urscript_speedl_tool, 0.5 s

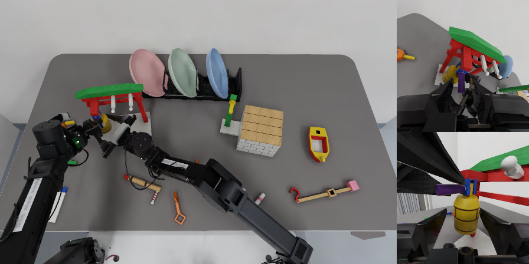R -319 756 406, -87 -10 49, 49 -2 87, 73. L -313 699 378, 19 54 82, 85 -50 14, 36. Camera 880, 1 89 45, 100 -1 0

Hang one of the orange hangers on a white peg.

speedl(in_tool([-0.003, -0.001, -0.034, 0.00, -0.01, 0.00]), a=5) # right
rq_move(36) # right
speedl(in_tool([0.000, 0.001, -0.035, 0.00, -0.01, 0.00]), a=5) # left
rq_move(148) # left
